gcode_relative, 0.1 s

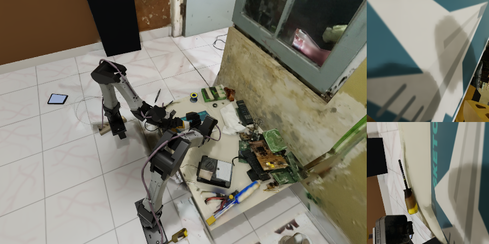R 367 31 81, 7 85 -52, -6 -52 -85, 94. L 311 47 48, 76 -38 -53, 48 -23 85, 55. Camera 55 -517 938, 26 54 -80, 90 -44 0

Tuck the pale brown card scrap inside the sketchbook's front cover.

T1 G91 G1 X-1.1 Y-7.8 Z-0.4
T2 G91 G1 X-0.5 Y0.2 Z0.0 A-0.2 B0.0 C0.0 S54.8
